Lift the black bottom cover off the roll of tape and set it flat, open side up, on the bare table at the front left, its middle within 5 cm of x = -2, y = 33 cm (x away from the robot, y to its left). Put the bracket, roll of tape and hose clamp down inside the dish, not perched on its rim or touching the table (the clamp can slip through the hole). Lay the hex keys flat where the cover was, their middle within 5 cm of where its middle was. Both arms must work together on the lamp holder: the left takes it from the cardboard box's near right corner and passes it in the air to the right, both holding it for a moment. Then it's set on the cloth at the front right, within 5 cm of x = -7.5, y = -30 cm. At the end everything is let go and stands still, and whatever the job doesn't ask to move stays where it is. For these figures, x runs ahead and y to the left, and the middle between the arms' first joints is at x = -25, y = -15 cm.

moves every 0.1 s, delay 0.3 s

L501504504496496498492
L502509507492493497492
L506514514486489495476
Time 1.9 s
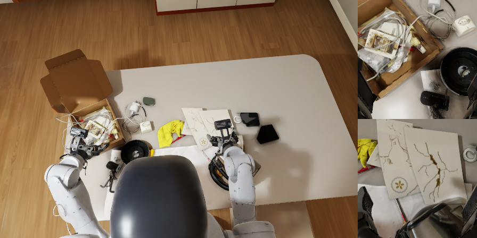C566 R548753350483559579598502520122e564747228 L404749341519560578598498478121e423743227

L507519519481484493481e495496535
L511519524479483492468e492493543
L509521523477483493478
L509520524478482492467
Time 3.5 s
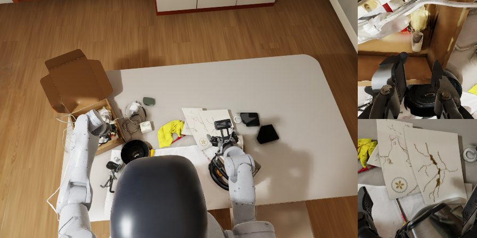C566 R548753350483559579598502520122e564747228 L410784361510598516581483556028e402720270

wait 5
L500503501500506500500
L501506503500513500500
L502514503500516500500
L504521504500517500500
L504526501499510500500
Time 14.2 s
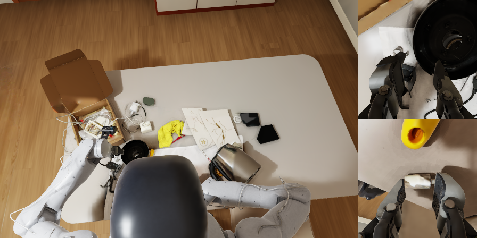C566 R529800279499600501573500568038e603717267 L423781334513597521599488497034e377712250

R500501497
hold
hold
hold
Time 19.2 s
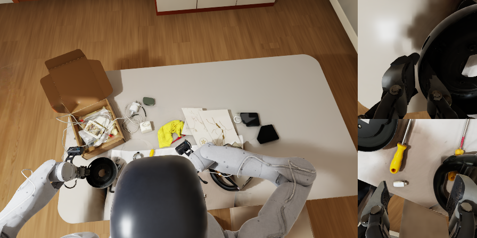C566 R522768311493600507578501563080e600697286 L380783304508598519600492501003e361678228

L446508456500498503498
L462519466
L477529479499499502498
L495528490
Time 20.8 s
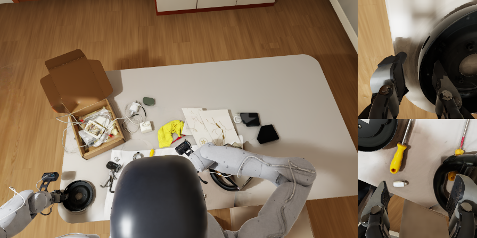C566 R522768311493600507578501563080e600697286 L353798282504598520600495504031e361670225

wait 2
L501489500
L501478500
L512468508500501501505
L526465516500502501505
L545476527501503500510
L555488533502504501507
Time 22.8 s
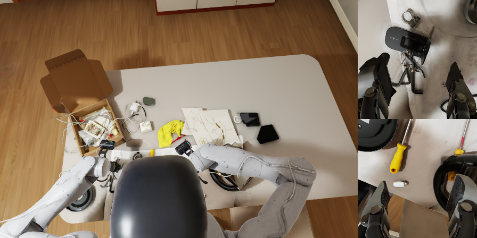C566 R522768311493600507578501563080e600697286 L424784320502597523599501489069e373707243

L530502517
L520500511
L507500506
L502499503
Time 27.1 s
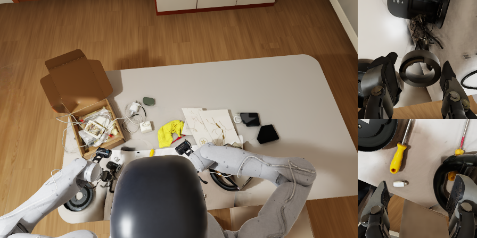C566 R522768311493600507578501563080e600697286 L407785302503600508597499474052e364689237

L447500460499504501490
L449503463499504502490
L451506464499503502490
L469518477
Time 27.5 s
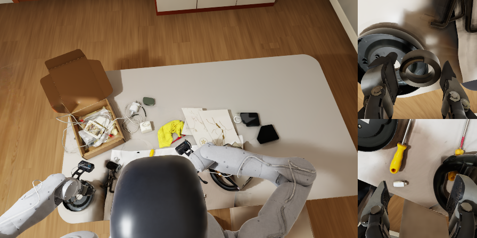C566 R522768311493600507578501563080e600697286 L385785284504600508594499466052e361669225

L483528489
L498525498
L499517500
L500512502
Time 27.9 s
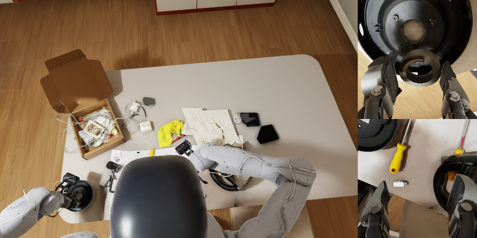C566 R522768311493600507578501563080e600697286 L372790274503600507593500463052e361663223

L500510502
L500506502501501500514
L499502502501501500510
L500500502500500500508
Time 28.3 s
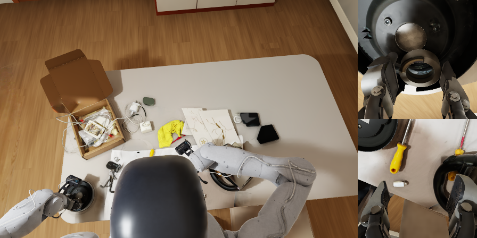C566 R522768311493600507578501563080e600697286 L372798273503600507593500463052e361669224

L500499502
L500499503
L500499503
L500499503
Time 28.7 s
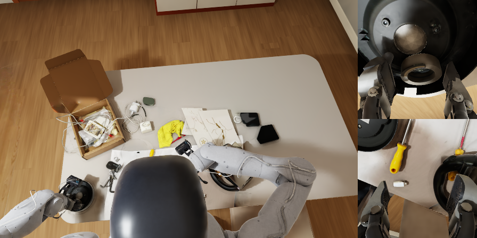C566 R522768311493600507578501563080e600697286 L371799273503600507593500463061e361669224

L500499502
hold
hold
hold
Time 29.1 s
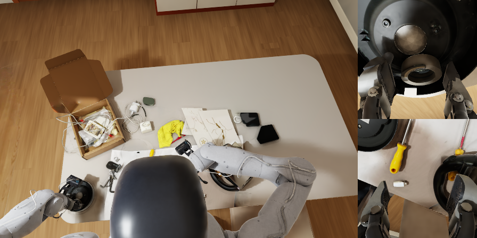C566 R522768311493600507578501563080e600697286 L371798273503600507593500463061e361669224

L500491501
L500481500
L508471509501501500496
L517467516502501500500
L532473530505502499490
L540482536505503498491
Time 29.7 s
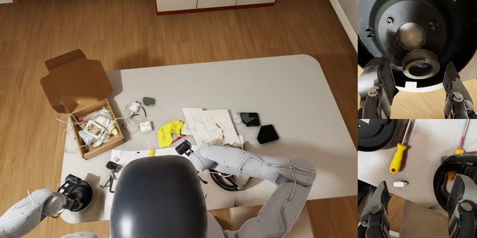C566 R522768311493600507578501563080e600697286 L373792274503600506593499462060e361666224

L548487540506503496487
L547488541506502497491
L547489540506503497488
L548489541506503497491
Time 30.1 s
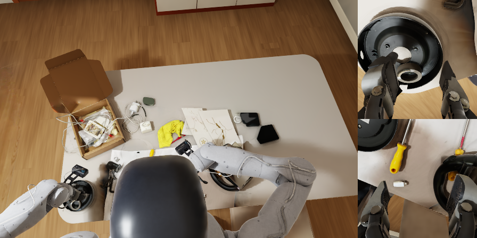C566 R522768311493600507578501563080e600697286 L385784285505599512592500460049e361667224

L547493541504502498490
L548496541504502498494
L541500535503501498500
L534503528e515539522
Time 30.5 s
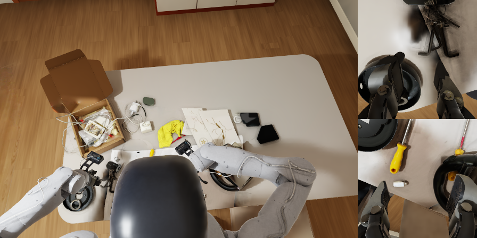C566 R522768311493600507578501563080e600697286 L403780302508598518591500458035e361679230

L521503519e512529515
L515503511
L505503504
L502501502
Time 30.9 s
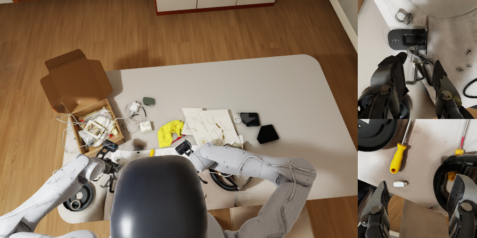C566 R522768311493600507578501563080e600697286 L419780316510597521590500456031e366695240

hold
hold
hold
L500507499496500503500
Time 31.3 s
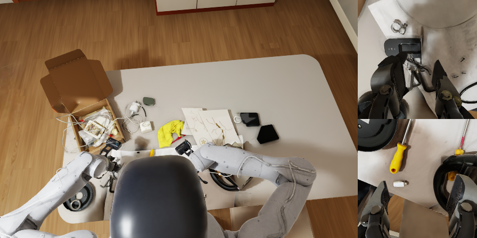C566 R522768311493600507578501563080e600697286 L420781317510597521590500456031e368699242

L500513498491500505500
L502520500490500504500
L502525501492500504500
L501523500495500502500
L501517499
L500513500
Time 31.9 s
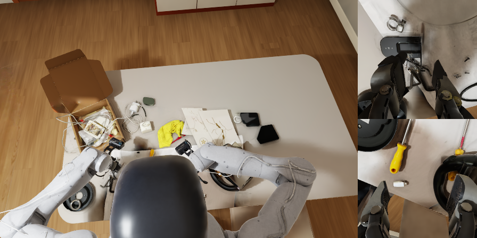C566 R522768311493600507578501563080e600697286 L420788317503600508590501457031e371704247

L501512498
L501508498500501500470
L500504499500501500470
L501502499500500500482
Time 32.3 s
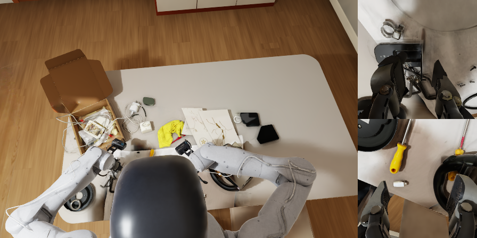C566 R522768311493600507578501563080e600697286 L420793317503600507590500457031e374707249

hold
hold
L500501498
L500493498
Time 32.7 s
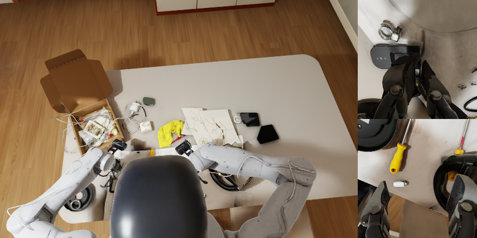C566 R522768311493600507578501563080e600697286 L420794317503600507590500456002e374707249

L500484498
L499474501
L499467504e491482503
L499473504e493483503
L498482503
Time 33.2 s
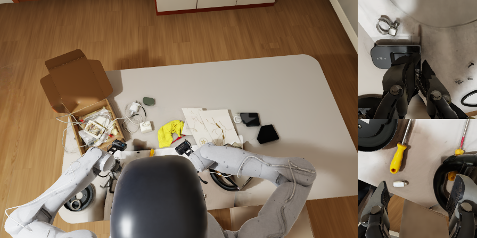C566 R522768311493600507578501563080e600697286 L420790315503600506590500456002e373705249

L499492500
L499497501
L498498501
L498498501
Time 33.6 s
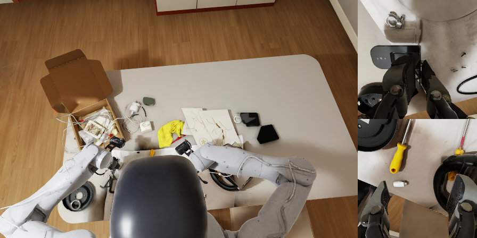C566 R522768311493600507578501563080e600697286 L420782316503600507590500456002e371701250

L498498501
L499498501
hold
hold
hold
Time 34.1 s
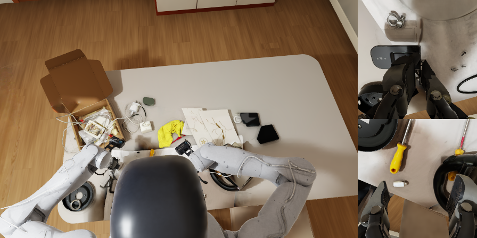C566 R522768311493600507578501563080e600697286 L420782316503600507590500456002e371701250

hold
L491499493
L482499486499499500499
L467500473497498501499
L458499464497498501499
L449499457497498502499
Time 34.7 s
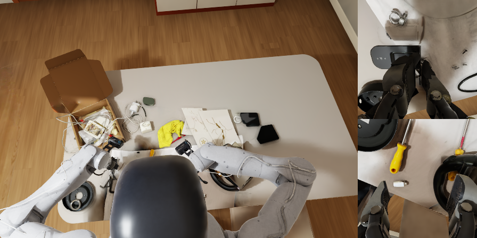C566 R522768311493600507578501563080e600697286 L418781315503600507590500457002e369698247

L447498455496497503499
L447499454496497503499
L448500455496498502499
L462515465496498501499
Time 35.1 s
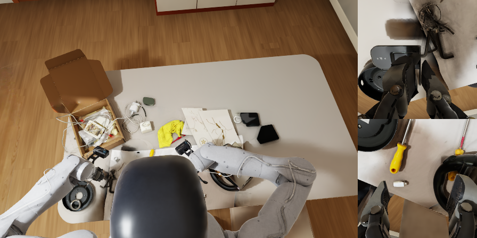C566 R522768311493600507578501563080e600697286 L401780301502600504591500459002e363686235

L476529478498498501499
L491530488
L498524493
L502517497
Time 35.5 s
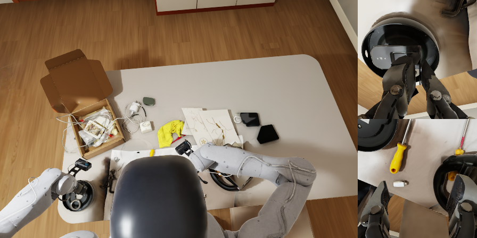C566 R522768311493600507578501563080e600697286 L383784286500600501593501463002e361672226

L502514497
L501508498499500500523
L501504498499500500523
L500502498499500500517
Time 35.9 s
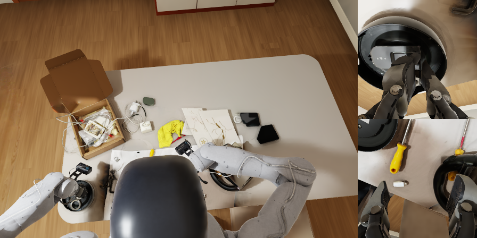C566 R522768311493600507578501563080e600697286 L382791285500600500593500463002e361676227

L500502499
L500502499
hold
hold
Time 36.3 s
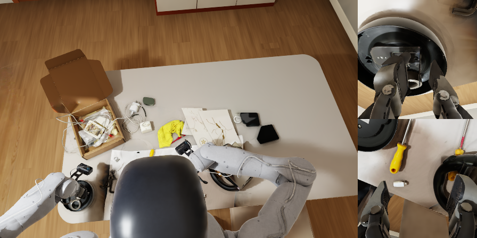C566 R522768311493600507578501563080e600697286 L382792284500600499593500463023e361677228

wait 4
L500490499
L500480500
L508472514503502499505
L516470527506504498505
L528482541508506497509
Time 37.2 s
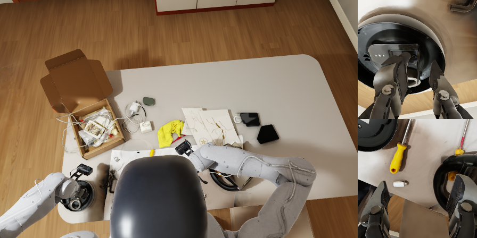C566 R522768311493600507578501563080e600697286 L383789283500600498593499463024e361676228

L534494550509507496507
L541500554509508495511
L539499554509508495508
L539500554508507495509
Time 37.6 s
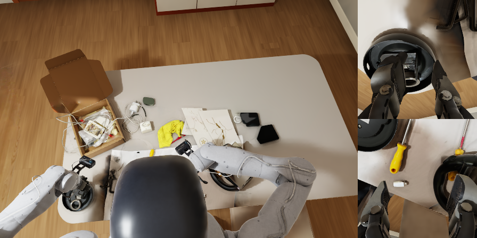C566 R522768311493600507578501563080e600697286 L392783297504600506589499455033e361679231

L537502553507505496506
L533503546505503497500
L527503538503501499500e520531525
L518502526e516523517
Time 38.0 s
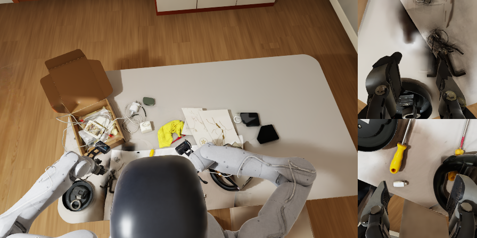C566 R522768311493600507578501563080e600697286 L405784315510598515585500447043e365692239

L513501517
L504501508
L502498504
L500498502
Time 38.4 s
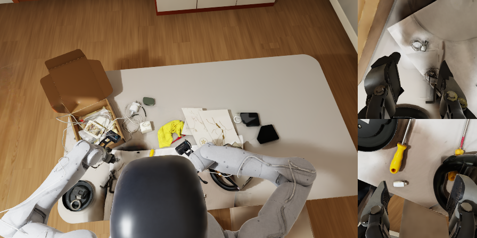C566 R522768311493600507578501563080e600697286 L415786329511598518584500445045e371703249

L500498502
L500498502
L500498502
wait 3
L499508500497500502500
L499517499493500504500
L501527498491500505500
L501531499490500506500
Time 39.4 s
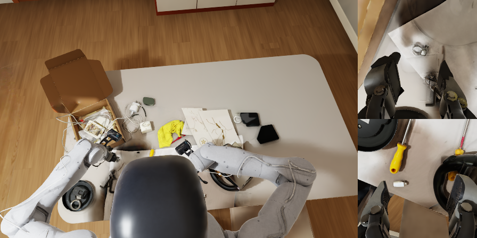C566 R522768311493600507578501563080e600697286 L415786330510598517584501446045e374705251

L501526499494500504500
L501518500
L499514500
L500514498
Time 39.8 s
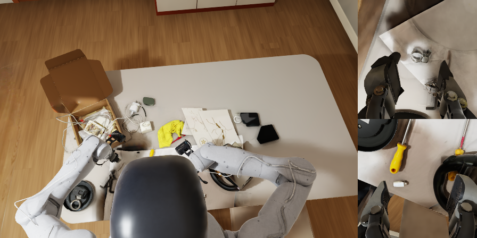C566 R522768311493600507578501563080e600697286 L415797329503600505584500446045e379709257

L501509497499501500460
L501504497499501500460
L500502498500500500468
L500502498500500500472
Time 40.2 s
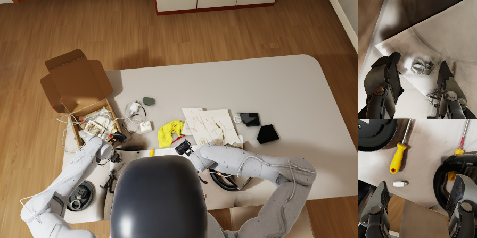C566 R522768311493600507578501563080e600697286 L415801330503600505584500446032e381711258

L500502498500500500472
L500502498500500500472
L500501498
L500501498
L499501499
hold
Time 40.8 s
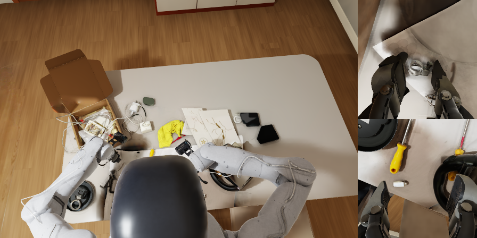C566 R522768311493600507578501563080e600697286 L415801330503600506584501445029e381711258

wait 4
L499491499
L499480499
L494465497500503500490
L488456495500507501490
L470468482500516504490
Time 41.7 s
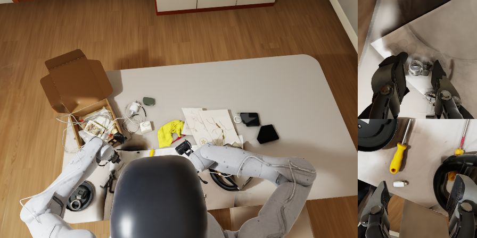C566 R522768311493600507578501563080e600697286 L415799328503600504584500445029e379709257

L457484470499523505490
L449496460497525506490
L449499459497526506490
L449499458497526507490
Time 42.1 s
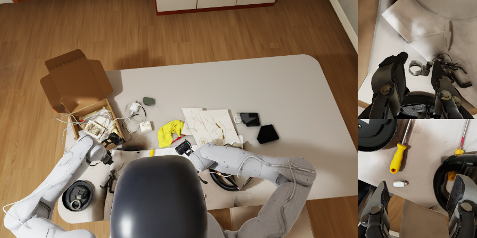C566 R522768311493600507578501563080e600697286 L407787322501600503573502432029e373702252

L449499458497525507490
L450499458497525506490
L449499457497526506490
L452500459497524506490
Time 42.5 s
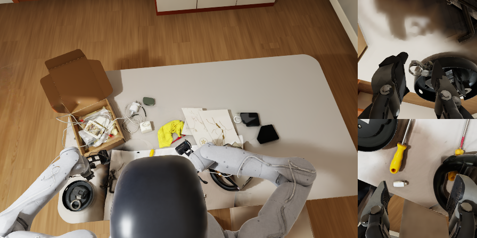C566 R522768311493600507578501563080e600697286 L384787303492600500537504407029e364688238

L455501460496523506490
L470512472497515504490
L482523483498508503490
L495523494499503501490
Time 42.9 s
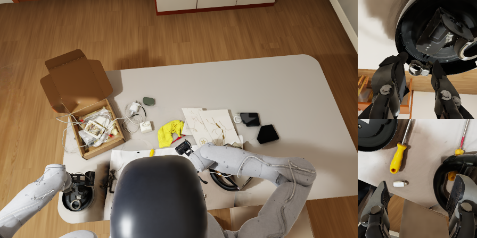C566 R522768311493600507578501563080e600697286 L365787286484599502500502400029e361677229

L500518498
L501512502
L501510501
L501506501501501500514
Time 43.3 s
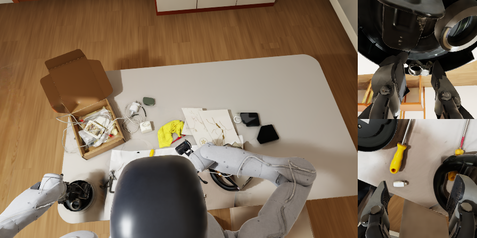C566 R522768311493600507578501563080e600697286 L360795281481598501493499400029e361676227

L501502501501501500510
L501500501500500500508
L501499502
L500499502
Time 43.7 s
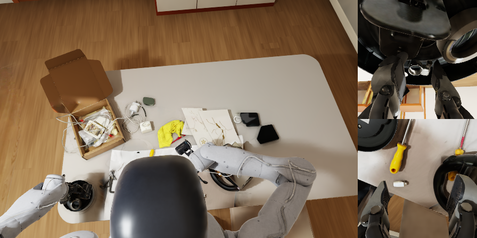C566 R522768311493600507578501563080e600697286 L360798281481598501493500400037e361678228

L500499503
L501499503
L501499502
hold
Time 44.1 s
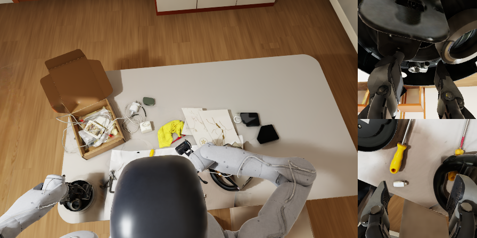C566 R522768311493600507578501563080e600697286 L360798281481598501493499400038e361678228

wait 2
L500489501
L500477500
L504464503502494499500
L510458505502489497500
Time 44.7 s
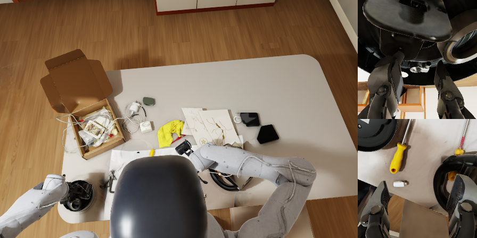C566 R522768311493600507578501563080e600697286 L361797281482598501493499400038e361676228

L520470509503481495500
L527485512505473494500
L533494511505471493506
L534496511505471493506
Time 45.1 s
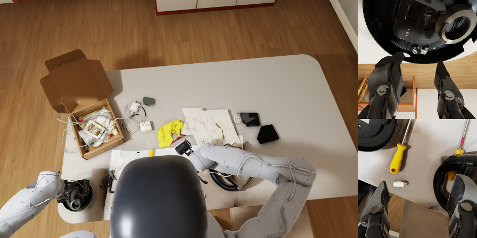C566 R522768311493600507578501563080e600697286 L365783283486599500511502401038e361670225

L534496511504471492506
L534496510504471492500
L533496511505471492500
L534496510505471492500
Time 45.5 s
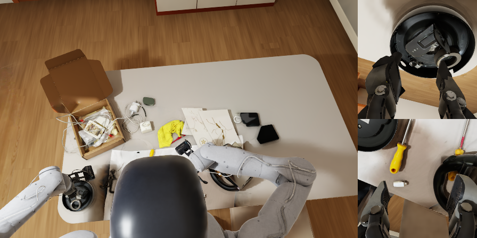C566 R522768311493600507578501563080e600697286 L379781288496600503554505416044e361671226

L537499511504472493505
L542502512503474493505
L544511512502485495500
L541518512501495498500
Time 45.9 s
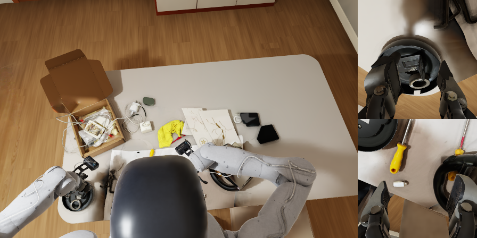C566 R522768311493600507578501563080e600697286 L393779294503599511585503448047e361675228

L531516508
L519511504
L507506502e503512501
L502503500e501507497
